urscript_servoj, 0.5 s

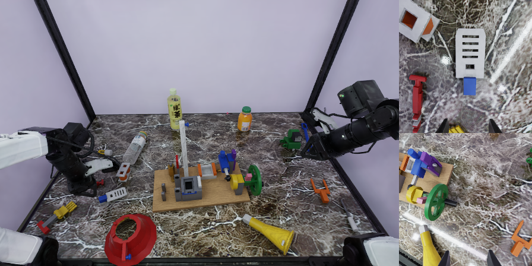R joints 12 62 67 -67 -14 -7, 237 -315 223, 41 33 -85, 38 -91 -17, 35. L joints -8 77 50 -58 5 53, 223 355 75, 7 -10 -99, -87 -49 -1, 40. Camera -171 -6 653, 76 1 -65, 0 -100 -1
servoj([0.2128, 1.0854, 1.1702, -1.1614, -0.2460, -0.1226]) # right
rq_move(162) # right
servoj([-0.1344, 1.3403, 0.8721, -1.0041, 0.0852, 0.9248]) # left
rq_move(150) # left

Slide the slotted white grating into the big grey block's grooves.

servoj([0.2350, 1.0910, 1.1919, -1.1957, -0.1093, -0.0322]) # right
rq_move(161) # right
servoj([-0.1157, 1.3666, 0.8252, -0.9503, 0.1250, 0.9602]) # left
rq_move(149) # left
